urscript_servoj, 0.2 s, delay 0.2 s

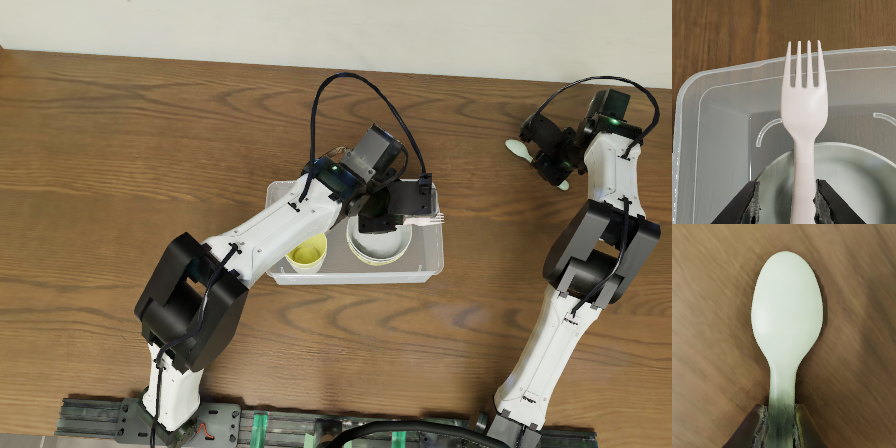R joints -19 148 128 -53 -15 -70, 550 -402 17, 35 15 -93, 76 -63 19, 14. L joints -38 116 92 -34 18 48, 372 -97 120, 20 -54 -82, -98 -7 -20, 28. Camera 23 6 907, 37 1 -93, 6 -100 2
servoj([-0.3373, 2.5819, 2.2406, -0.9183, -0.2574, -1.2246]) # right
rq_move(217) # right
servoj([-0.6650, 2.0227, 1.6051, -0.5934, 0.3192, 0.8320]) # left
rq_move(179) # left

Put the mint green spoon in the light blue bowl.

servoj([-0.3137, 2.3341, 2.1898, -1.0830, -0.2220, -1.1715]) # right
rq_move(255) # right
servoj([-0.6379, 1.8882, 1.7440, -0.8526, 0.2974, 0.7648]) # left
rq_move(69) # left
